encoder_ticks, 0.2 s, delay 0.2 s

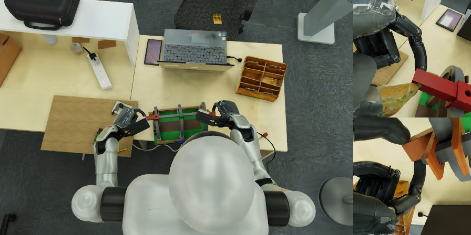R joints -22 0 19 -97 61 39 21, 407 -112 138, 8 32 -94, 99 11 12, 20, tips 29 114 123, 18 143 135, 2 107 74, -19 110 78, -39 109 74. L joints -7 3 6 -102 -44 -36 -8, 372 199 164, 10 -69 -72, -99 -14 0, 15, tips 56 -116 111, 56 -139 127, 28 -105 67, 7 -114 72, -12 -119 68. Camera -21 46 1323, 33 1 -94, 3 -100 0
1800,2049,2262,950,2747,2492,2288,20,29,114,123,18,143,135,2,107,74,-19,110,78,-39,109,74,1969,2079,2112,884,1542,1638,1952,15,56,-116,111,56,-139,127,28,-105,67,7,-114,72,-12,-119,68

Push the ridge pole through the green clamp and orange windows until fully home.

1800,2049,2262,949,2747,2492,2288,0,29,114,123,18,142,135,2,107,74,-19,110,78,-39,109,74,1973,2077,2112,880,1542,1640,1954,9,56,-116,111,56,-139,128,28,-105,67,7,-114,72,-12,-119,68
